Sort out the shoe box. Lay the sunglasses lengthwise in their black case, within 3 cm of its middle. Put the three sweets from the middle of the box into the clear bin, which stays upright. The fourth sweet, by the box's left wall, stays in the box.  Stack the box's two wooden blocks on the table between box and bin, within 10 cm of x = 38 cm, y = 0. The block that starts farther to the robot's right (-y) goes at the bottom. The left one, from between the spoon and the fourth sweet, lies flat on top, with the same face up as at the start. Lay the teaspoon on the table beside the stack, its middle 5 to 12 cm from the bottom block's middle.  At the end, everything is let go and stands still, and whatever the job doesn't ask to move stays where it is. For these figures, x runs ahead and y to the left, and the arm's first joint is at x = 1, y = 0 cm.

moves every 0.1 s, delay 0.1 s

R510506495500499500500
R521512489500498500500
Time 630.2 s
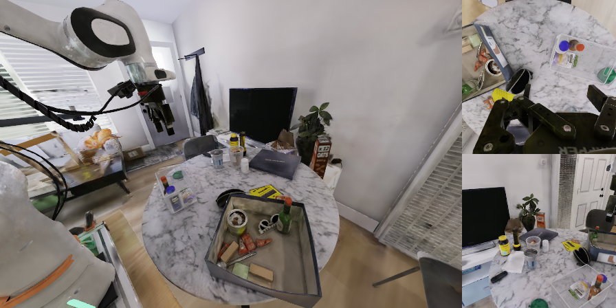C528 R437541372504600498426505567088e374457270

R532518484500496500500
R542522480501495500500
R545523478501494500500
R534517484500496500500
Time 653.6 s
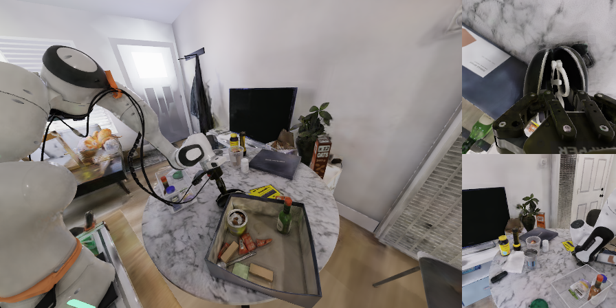C528 R487631377536589471485536592028e386495360

hold
hold
R498499500
R498499500
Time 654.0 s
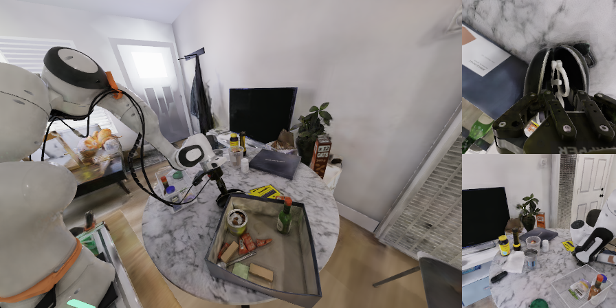C528 R487632377536589471484536592028e386496360

R498499500
R498499500
R498499500
R498499500
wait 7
R500499499501500500514
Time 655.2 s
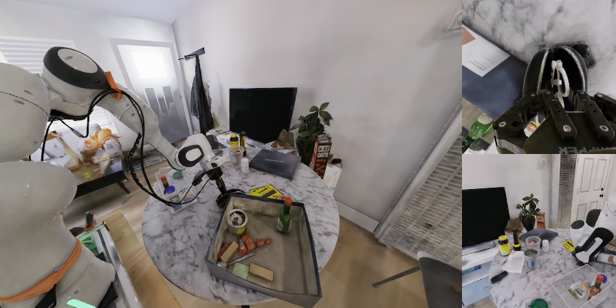C528 R487632377536589472484536592028e386496360

R500499499501500500506
R500498499501500500506
R499498500
hold
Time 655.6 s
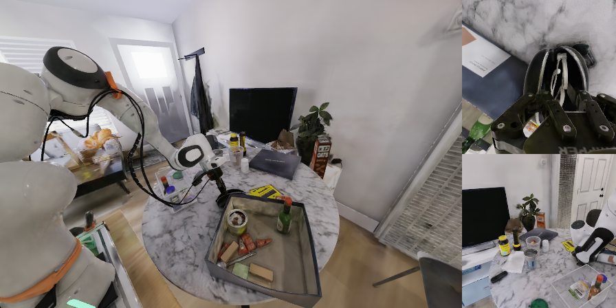C528 R487632377536589472484536592033e386495360

hold
hold
hold
hold
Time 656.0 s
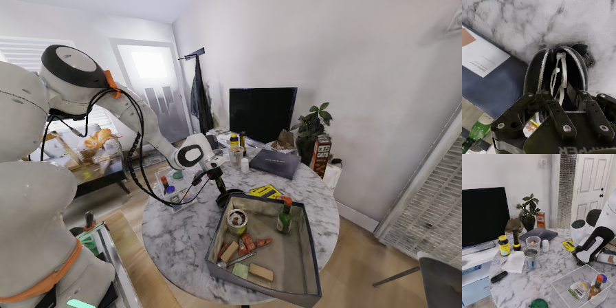C528 R487631377536589472484535592033e386494359

hold
R500489504
R499478509
R497460515
R494447518
R495445512499497503500
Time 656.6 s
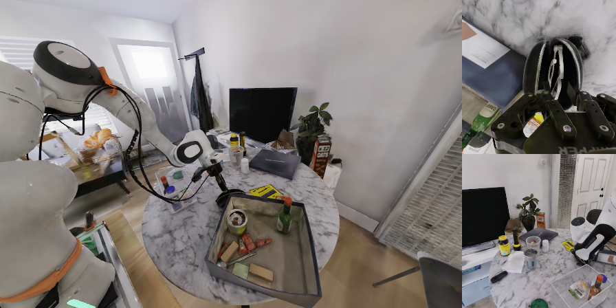C528 R487625380538589474484534593033e384492358

R496448504500495504500
R503456484500492505500
R508462466501490507500
R511472455501489508500
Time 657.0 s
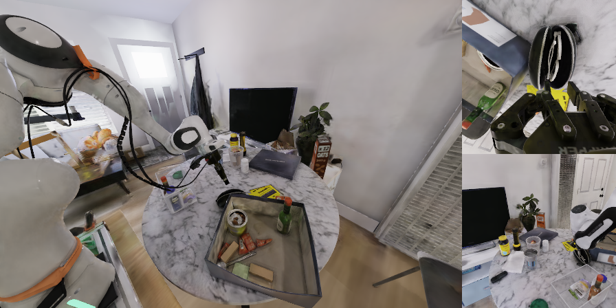C528 R488611382538590477478533592033e382483351

R512479453503488508500
R511485454504487508500
R507490469504489506500
R509493471504489506500
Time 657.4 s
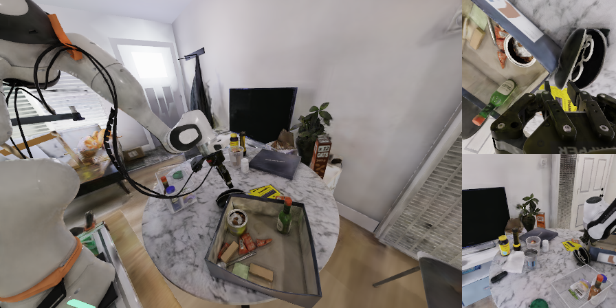C528 R492605367534592481466531589033e389472341

R512494471504487506500
R516494465504486506500
R515493473504489505500
R515494472504489506500
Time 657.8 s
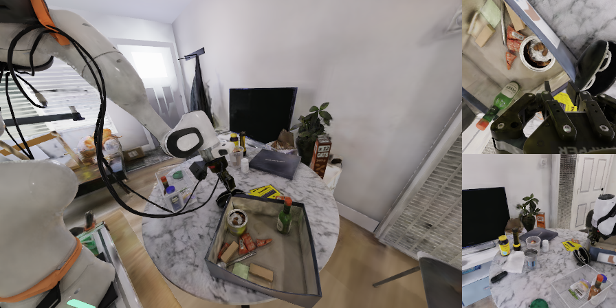C528 R495605356530594487455527585033e397466332

R516495471504487506500
R519497466504485506500
R516497474504488505500
R517498473504488505500
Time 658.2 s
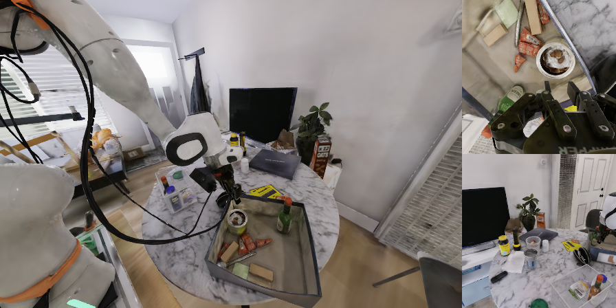C528 R498605345525596492443522579033e406462323

R517499472503487505500
R519501466503485506500
R517501472502489504500
R517503470502489505500
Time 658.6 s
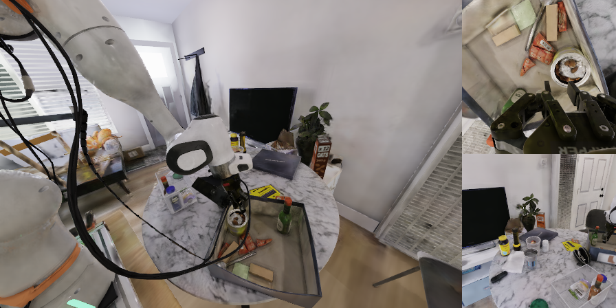C528 R501606335520598497432516571033e414460315

R517505469501488505500
R519509464501487507500
R517507472500490506500
R519511471499490507500
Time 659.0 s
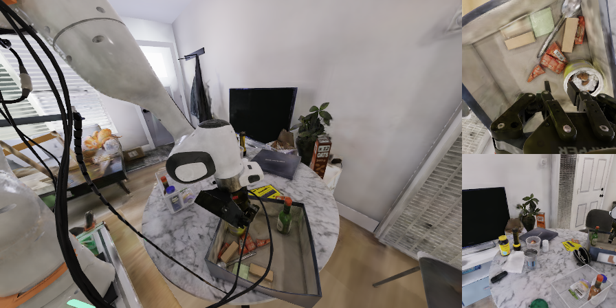C528 R504608324516599501423512563034e418460310

R519515470499489507500
R520521465498488508500
R518520471498491507500
R519526471497491507500
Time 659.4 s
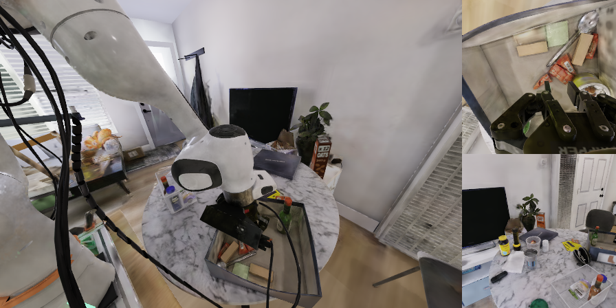C528 R507610315511599503416508553034e423461308

R518529474497491507500
R517531476497492507500
R517531477498493507500
R514525484498495506500
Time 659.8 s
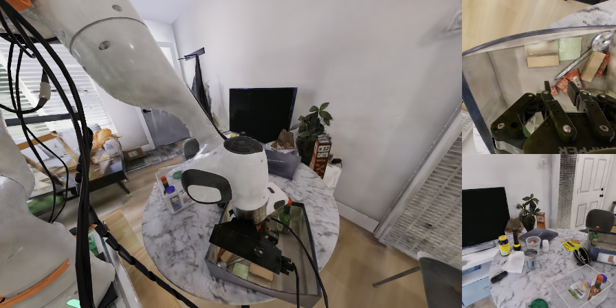C528 R510614307507600502411505545034e429464309

R512524490499496505500
R510523494499497504500
R509523496500498504500
R508523496499498504500
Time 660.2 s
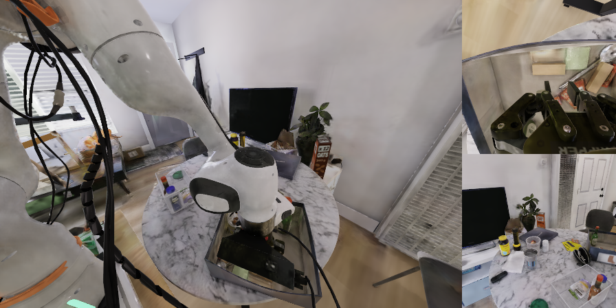C528 R512619303504600501408503540034e434468310

R508522496499499504500
R508521496499499504500
R508520496500499504500
R508520496500499504500
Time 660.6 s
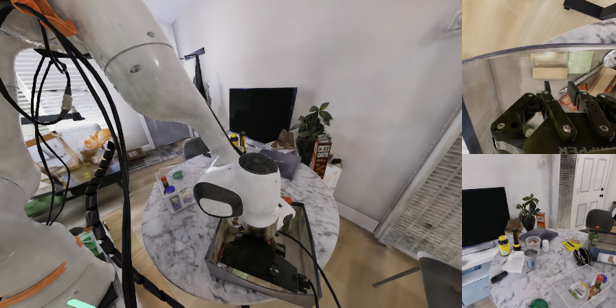C528 R512622302503600500407503537034e436470311

R507517496500500503500
R507515498500501503500
R506513499501501503500
R506511500
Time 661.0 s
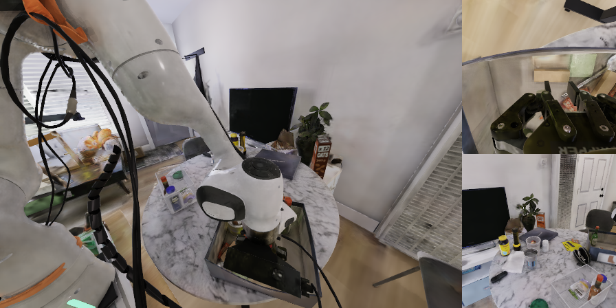C528 R513624301502600500407502536034e438471311

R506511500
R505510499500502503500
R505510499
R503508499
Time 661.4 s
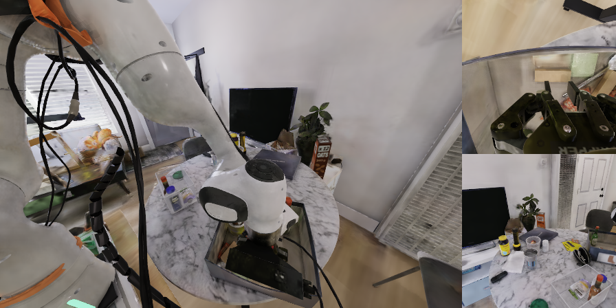C528 R513625301501600500407501536034e440472312

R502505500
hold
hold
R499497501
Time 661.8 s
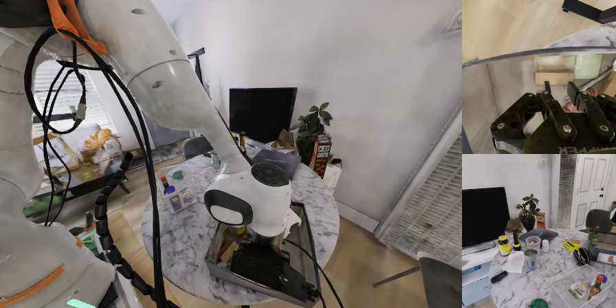C528 R514628301499600500407499536034e442474313

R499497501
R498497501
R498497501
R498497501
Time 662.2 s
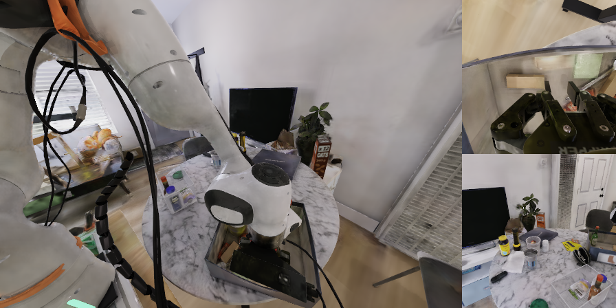C528 R515628301499600500407499537034e442474313

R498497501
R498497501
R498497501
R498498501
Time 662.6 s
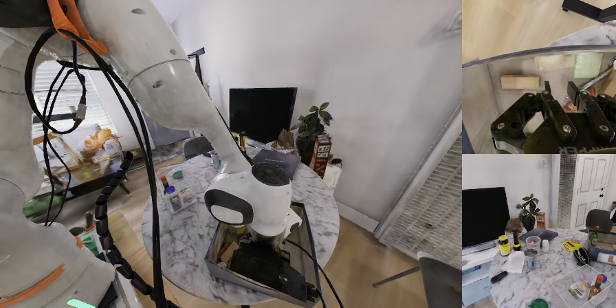C528 R515627301499600500407499537034e442474312

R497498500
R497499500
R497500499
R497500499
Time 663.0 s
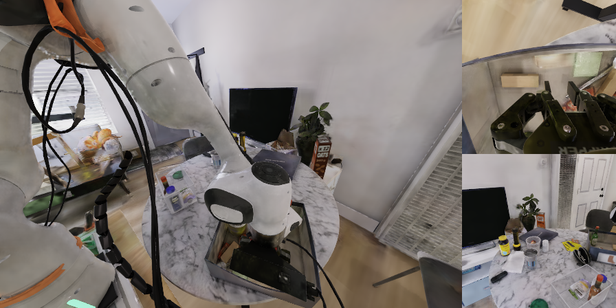C528 R515627301499600500407499537034e441474312

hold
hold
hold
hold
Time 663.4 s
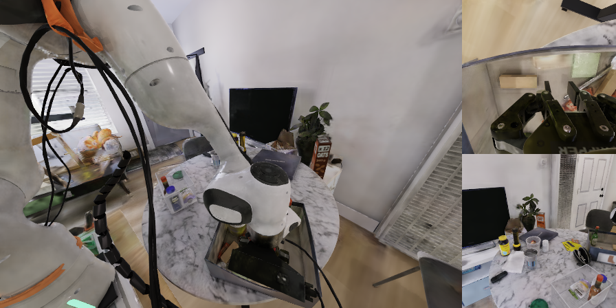C528 R514627301499600500407499537034e441474312

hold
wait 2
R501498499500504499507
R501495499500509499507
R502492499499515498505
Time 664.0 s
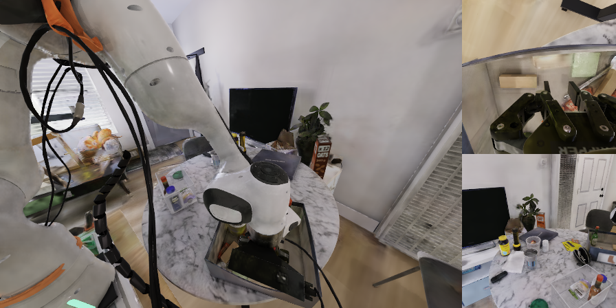C528 R514627301499600500408499539038e441473312

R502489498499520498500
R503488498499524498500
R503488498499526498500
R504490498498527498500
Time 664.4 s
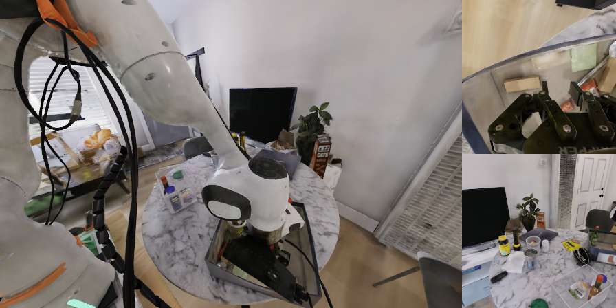C528 R515624301501600499417501556041e439472313

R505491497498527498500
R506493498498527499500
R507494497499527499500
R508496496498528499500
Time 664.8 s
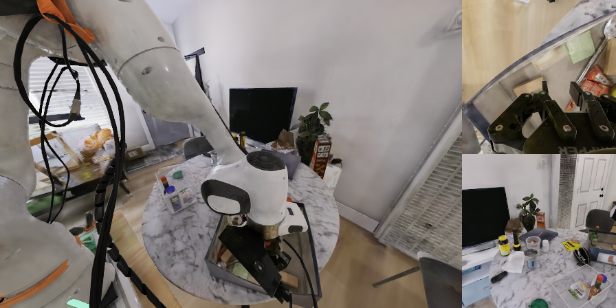C528 R516621301503600497436504576041e437472315

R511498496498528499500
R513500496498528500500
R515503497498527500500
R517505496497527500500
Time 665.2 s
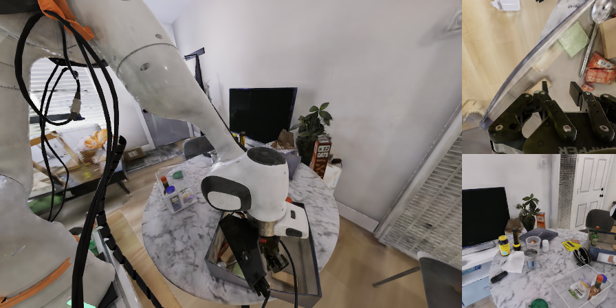C528 R517620301502600496459505591041e436472317

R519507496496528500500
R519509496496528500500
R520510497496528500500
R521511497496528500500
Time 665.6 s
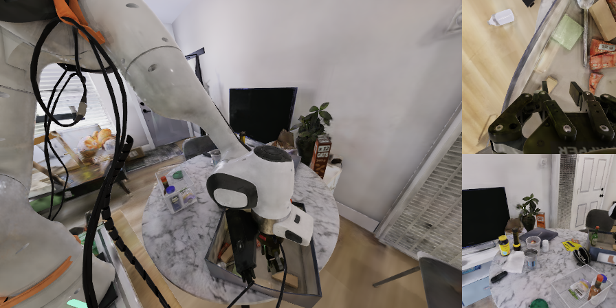C528 R518620300501600493486507599041e436474320

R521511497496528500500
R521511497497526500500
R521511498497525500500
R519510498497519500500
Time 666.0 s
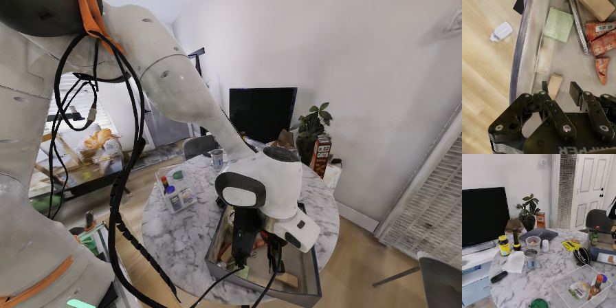C528 R521621300498600491513509599041e438477324

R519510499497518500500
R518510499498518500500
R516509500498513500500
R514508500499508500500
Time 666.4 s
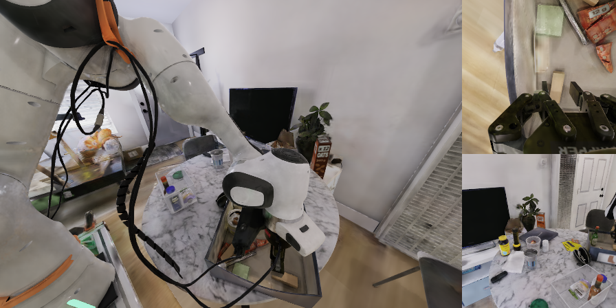C528 R523623299496599490531511594041e440480327

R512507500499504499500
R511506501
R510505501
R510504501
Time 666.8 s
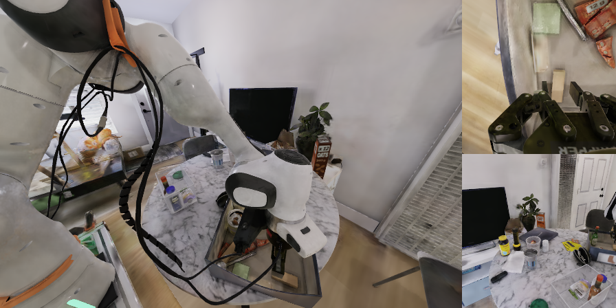C528 R524623299495599489536512593041e441482328

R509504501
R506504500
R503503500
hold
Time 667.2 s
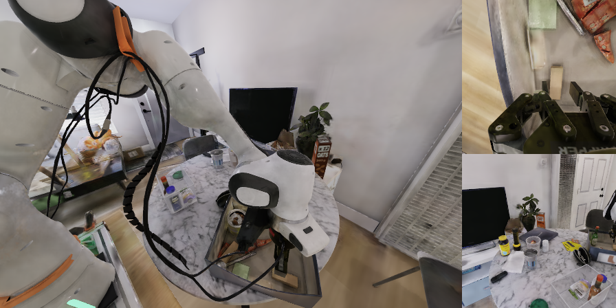C528 R527624299496599489537512592041e441484330

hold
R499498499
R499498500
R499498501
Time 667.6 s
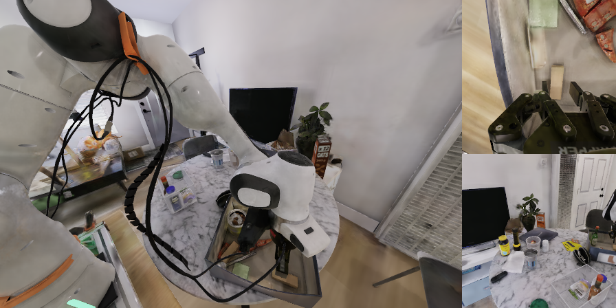C528 R527625299496599488537513592041e442485331

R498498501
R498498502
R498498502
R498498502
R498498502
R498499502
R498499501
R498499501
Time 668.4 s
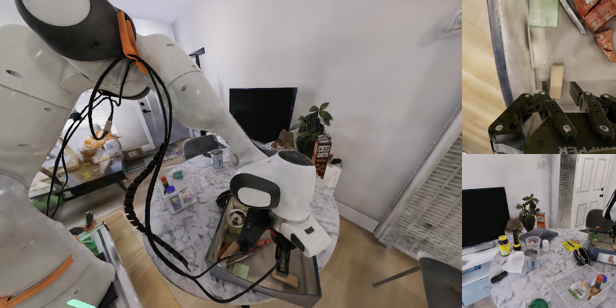C528 R527624299496599488536512592041e442485331

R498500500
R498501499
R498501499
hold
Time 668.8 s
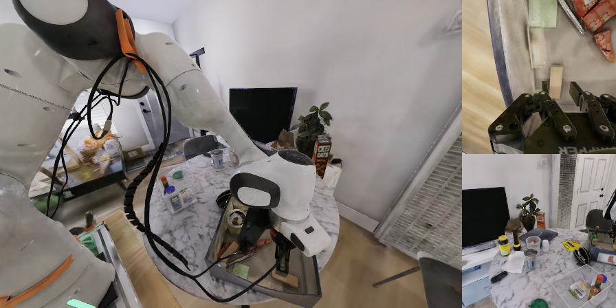C528 R527624299496599489536512592041e441485330

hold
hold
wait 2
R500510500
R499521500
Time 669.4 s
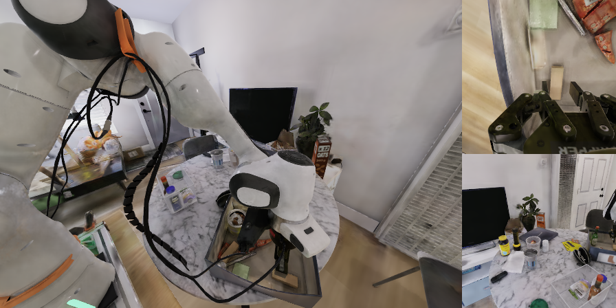C528 R526624299496599489536512592041e442485330

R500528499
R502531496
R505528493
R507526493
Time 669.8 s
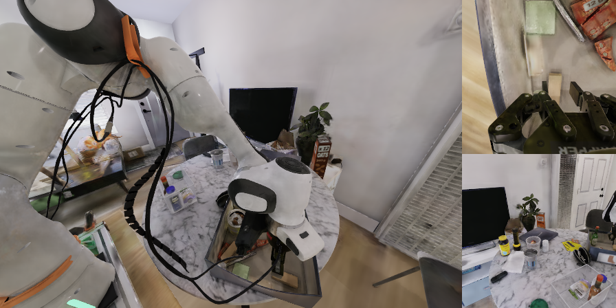C528 R524629301494599491536510593041e443486329

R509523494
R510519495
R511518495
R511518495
